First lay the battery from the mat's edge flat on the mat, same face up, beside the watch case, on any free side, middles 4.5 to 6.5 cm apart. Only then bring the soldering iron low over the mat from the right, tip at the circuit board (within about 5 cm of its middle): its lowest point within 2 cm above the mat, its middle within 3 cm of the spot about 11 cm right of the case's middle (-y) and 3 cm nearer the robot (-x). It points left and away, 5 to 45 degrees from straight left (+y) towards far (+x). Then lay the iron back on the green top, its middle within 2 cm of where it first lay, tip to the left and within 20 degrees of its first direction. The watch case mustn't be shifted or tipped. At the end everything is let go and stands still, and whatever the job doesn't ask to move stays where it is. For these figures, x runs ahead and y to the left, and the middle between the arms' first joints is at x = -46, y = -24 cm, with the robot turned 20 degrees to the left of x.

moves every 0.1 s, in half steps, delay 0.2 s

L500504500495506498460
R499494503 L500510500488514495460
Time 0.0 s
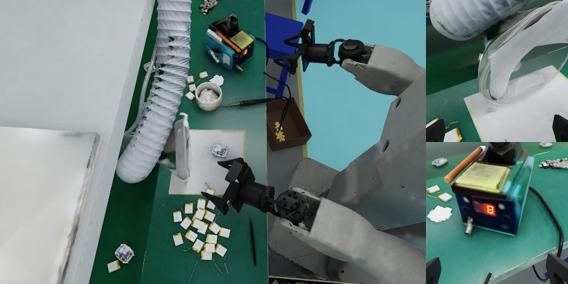C566 R564673408419538544548502587089e699660325 L505671300419537545549502587089e645660226

R499492503 L499516498483524493468
R499492503 L495514496478528494488
R498494501 L493516492474530494500
R498496501 L493516492474530494500
R501496502 L494518494474530494500
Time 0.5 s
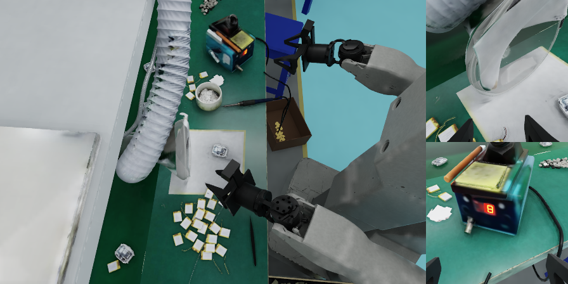C566 R564673408419538544548502587089e699660325 L505673300428546552561507579042e638660218

L494518494474530494500
L495518496476532493500
L492518493476530493500
L491518491473530492500
L492516493474530494500
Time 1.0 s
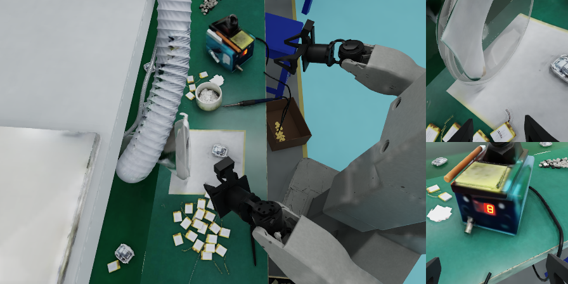C566 R564673408419538544548502587089e699660325 L505678299449563558582517554042e615655198

L491514491474532494500
L490516490474532494500
L489516488472530495500
L486516487472530495500
L485512490474530494500
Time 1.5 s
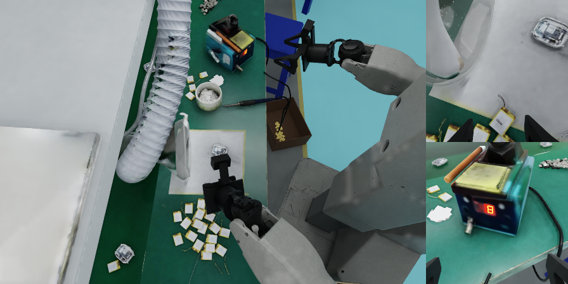C566 R564673408419538544548502587089e699660325 L506683299470579554595519526042e591645186

L481510490475528496500
L478508489475528496500
L481508490477528495500
L479508491477530495500
L480506493477530495500
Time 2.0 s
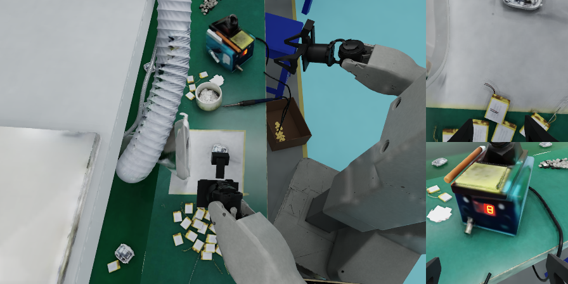C566 R564673409419538544549502587089e699660325 L506688297489591540599513496042e568634182

L481502494483520498500e450480516
L482502496483520498500e454484520
L486506496482524496500
L488504500486518496500
L482498501490512499500
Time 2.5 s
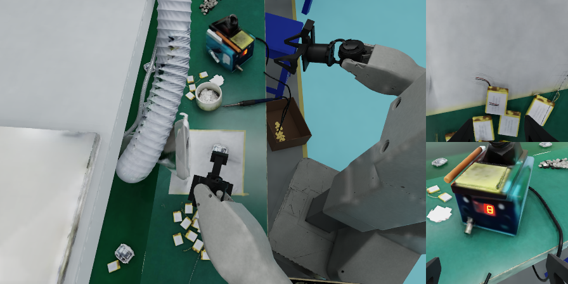C566 R564673409419538544549502587089e699660325 L505691296502597525596505473042e555628186

L487502498490514499500
L496504500492510498500
L494500501
hold
hold
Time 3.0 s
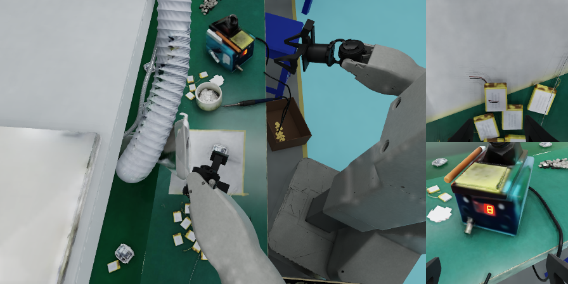C566 R564673409419538544549502587089e699660325 L503692295506598516592500462042e548626190

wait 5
L504508503500498500500
L506518506500496500500
L508524510502494499500
L508526510
L510524506499496498500
L505514504
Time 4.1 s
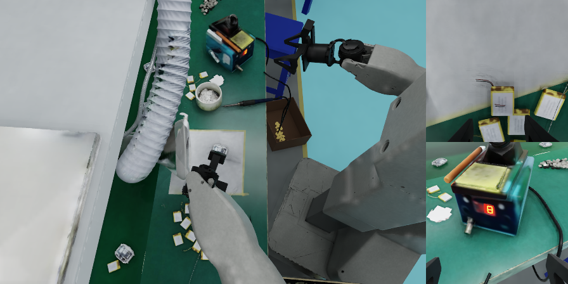C566 R564673409419538544549502587089e699660325 L503694296505598516593501464042e549627191

L503512505e513516507
L503514505e513518507
L507514505
L506514503
L504514503
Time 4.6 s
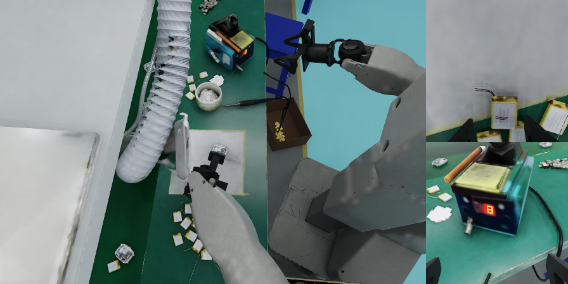C566 R564673409419538544549502587089e699660325 L503698297504599516594501466042e550631193

L505514502
L505508502502500499471
L503504501502500499471
L504504498500500500484
L503500501500500500494
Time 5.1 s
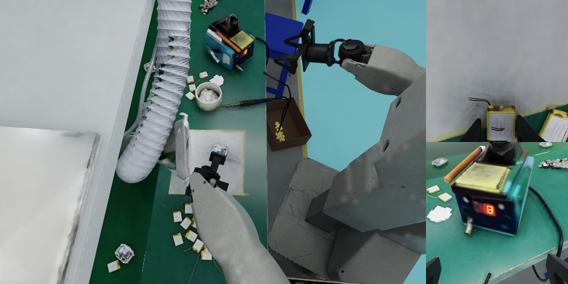C566 R564673409419538544549502587089e699660325 L504700297505599516594501466029e551632194

L503500501500500500494
L502502499500500500494
L502502499500500500504
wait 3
L503488505
L502474508
L509468534
L515472556
L510478552
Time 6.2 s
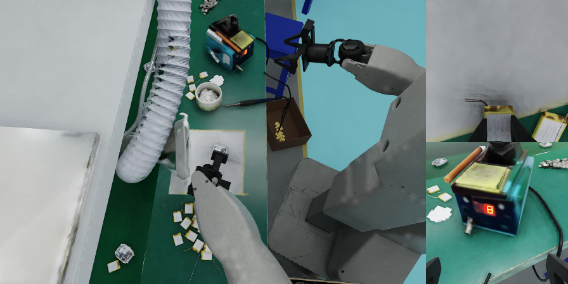C566 R564673409419538544549502587089e699660325 L505699298506599516594500466019e551632194

L515488553e501530538
L512496546e505532538
L512500543
L514500538
L509498529
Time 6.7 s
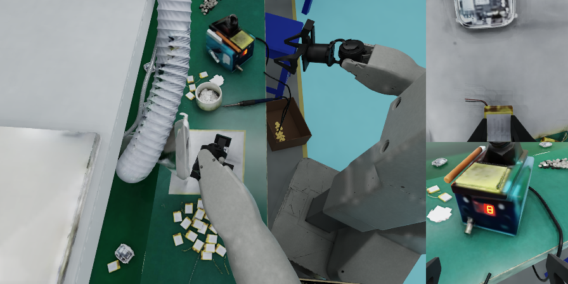C566 R564673409419538544549502587089e699660325 L508695309504599516594501466019e549637202

L501496522
L498496513e511518517
L501500511e516522516
L507506517
L516512516
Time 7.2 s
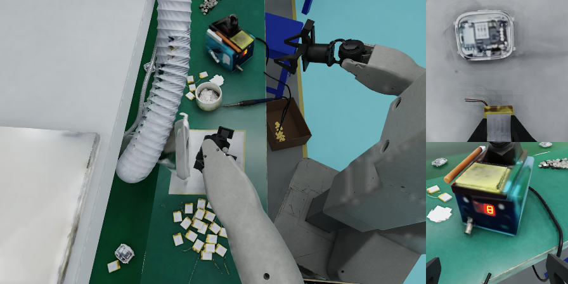C566 R564673409419538544549502587089e699660325 L509695314505599516594501466019e550640206

L509508516
L503504510e513518516
L501502506e513514511
L506502506
L508502502
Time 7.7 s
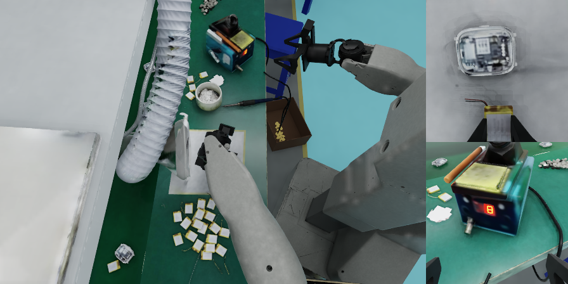C566 R564673409419538544549502587089e699660325 L510696317504599516594501466019e552643210

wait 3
L499506498
L498512496
L500514496
L501514497
L502514499e520518507
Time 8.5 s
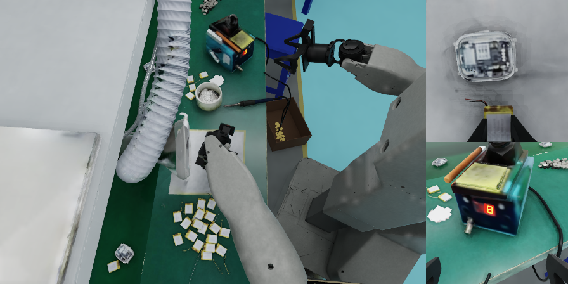C566 R564673409419538544549502587089e699660325 L510698318505599516594501466020e553645211

L500508500500500500522e518516508
L505506504502500499522
L508504502501502497514
hold
hold
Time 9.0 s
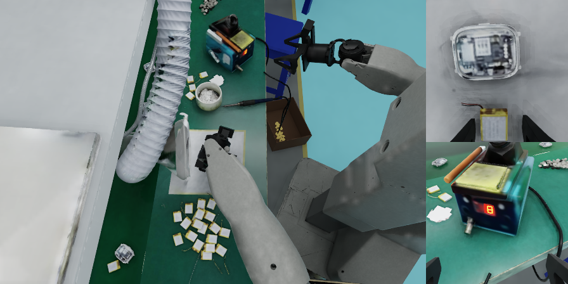C566 R564673409419538544549502587089e699660325 L510700317505599516594501466039e556647211

hold
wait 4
R493506488500492496460 L499486498
R488514477500486491460 L498472496
R480524463499476485476 L500456488
R473528455499470482500 L500448479503498501500
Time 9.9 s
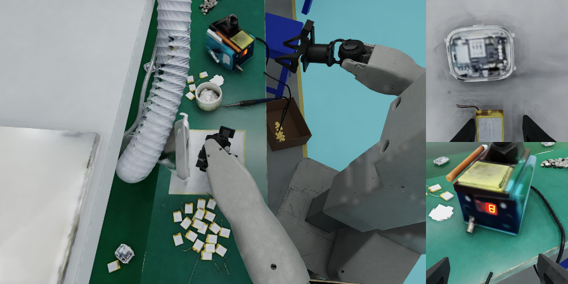C566 R563673407418539542546502589064e700660327 L511699317506598516594500465039e556646210

R471528455501468481500 L505448468509498500500e514486458
R473528458501468481500 L512456459512500498500
R474528457498468480500 L531472453511502494500
R473528460501468481500 L537476450510502492500
R473528460501468481500 L525476459509500495500
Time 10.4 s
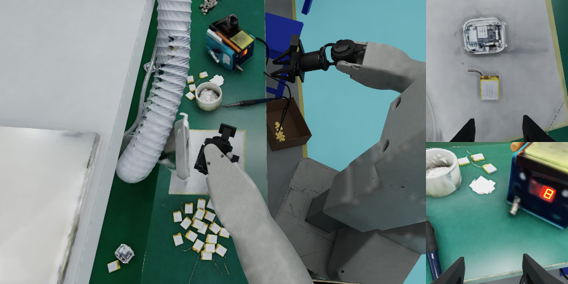C566 R557681394417553518521499598049e702661342 L511686311507597524594502466039e557643203

R475526463501470481500 L515482469505500497500
R483514482501482490500 L512494484
R484510488502486492500 L508498493
R488516482501486490500
R487518475499484489500
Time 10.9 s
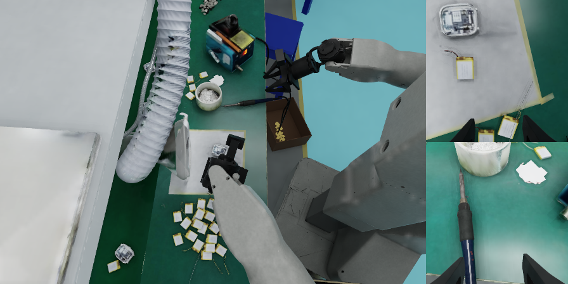C566 R552686385423563499497498600049e698662359 L516681303510595528594500466039e562640194

R489508488501488493500
R492506498502492495500
R493506495502492495500 Le508508502
R494510489500492496500 Le509508504
R492508490500492496500
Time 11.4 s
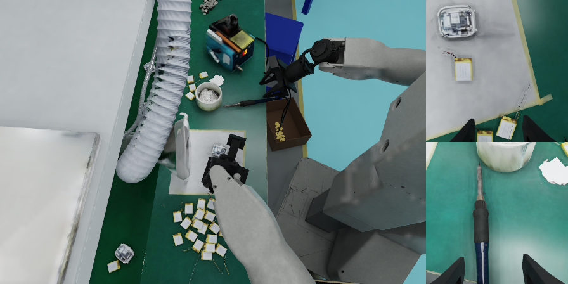C566 R549689380427568491488499599049e695662365 L516681303510595529594500465039e562640193

R493508492500492496500e489496531
R493506492500494496500
hold
hold
hold
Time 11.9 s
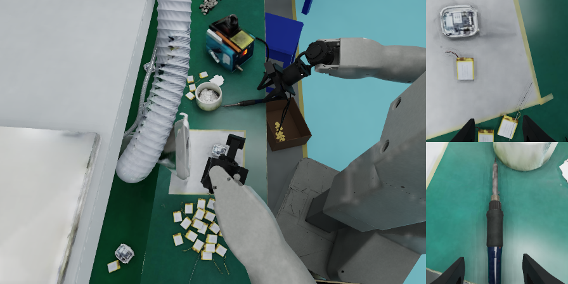C566 R548691377431571486480500598049e693662371 L516681303510595529594501466039e563641194

hold
R492512498
R482522496502498499500
R476528493
R474522494501498502500
R477516496
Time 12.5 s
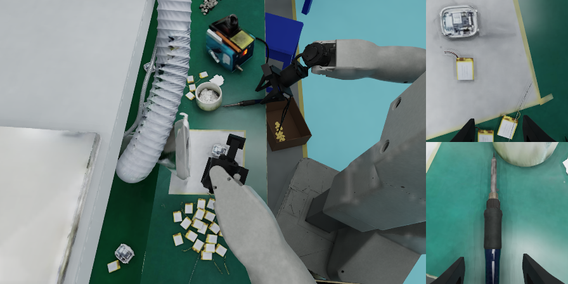C566 R547694377432572486480500598049e692662372 L516681303510595529594501466039e563641194

R485514497500498500500
R490510499
R491508500
R490510499
R489514497
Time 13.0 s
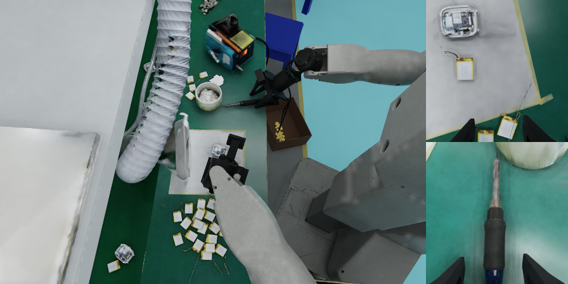C566 R543699376432572485479500598049e687663372 L516681303510595529594501466039e563641194

R490512494
R492508498
R495504498501500502460
R497504499500500500460
R500504500500500500465
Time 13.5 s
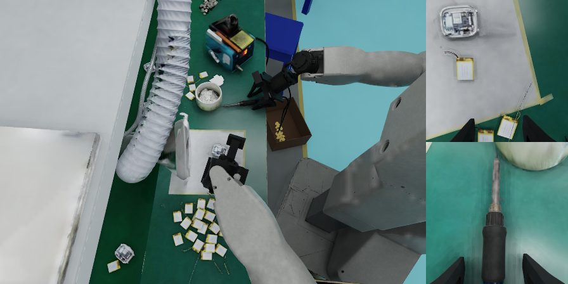C566 R541701376432571484478501598042e686664371 L516681303510595529594501466039e563641194

R501504502502500499481
R501504502502500499481
R500504504500500500481
R501504502
hold
R500504500
R501504502
R501504502
R500504500
R500504500
R501504502
R501490497
R500476491
R499472464502494499490
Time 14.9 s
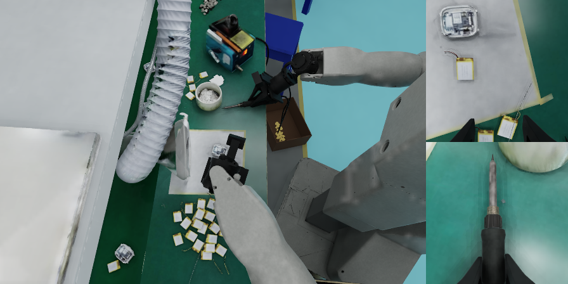C566 R540701375432571484478501597019e685664371 L516681303510595529594501466039e563641194

R495472437501486502490
R495478441501486502490
R496484447501488502490
R493488442501486502490
R492490436501484502490
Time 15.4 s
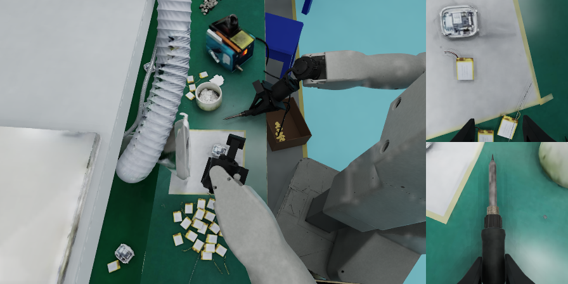C566 R540698364434572479471501596019e685664371 L516681303510595529594501466039e563641194

R495492453499488503490
R494494469501494502490
R495498473
R495498466501496502490
R497498465
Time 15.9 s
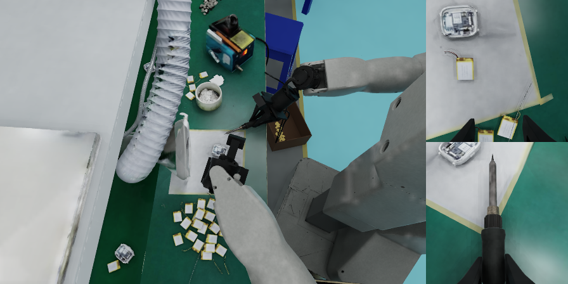C566 R540697352436572473462500592019e683664371 L516681303510595529594501466039e563641194

R496498477498496501490
R495496487
R495496491
R497498486
R496500484
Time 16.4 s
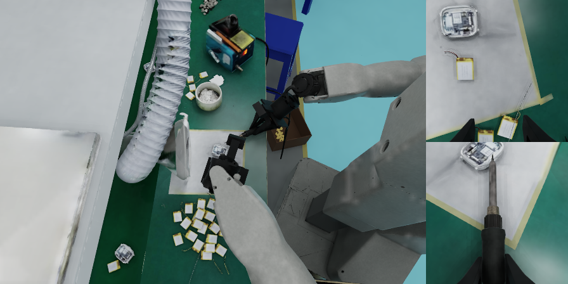C566 R539698346437572471459501591019e682665370 L516681303510595529594501466039e563641194

R497500481
R497500486
R499498494
R499496498
R499496498
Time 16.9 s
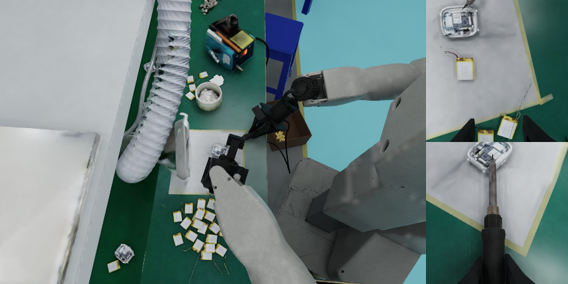C566 R539699343437572471459501591019e681665368 L516681303510595529594501466039e563641194

R499494498
R499496498
R501496497
R501496497
R499496498
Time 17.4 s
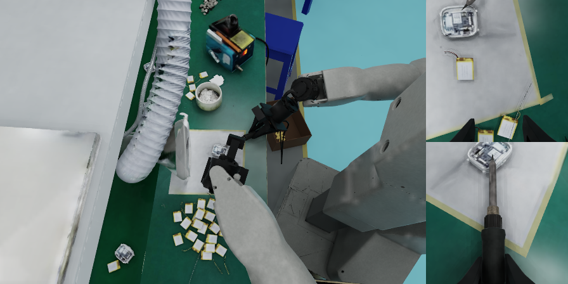C566 R539699343437572471459501591019e681665368 L516681303510595529594501466039e563641194

R499496498
R499496498
R499496498
R499494498
R499496498
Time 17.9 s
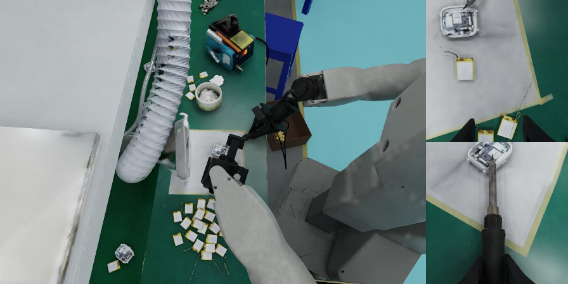C566 R539699343437572471459501591019e681665368 L516681303510595529594501466039e563641194

hold
hold
hold
hold
hold
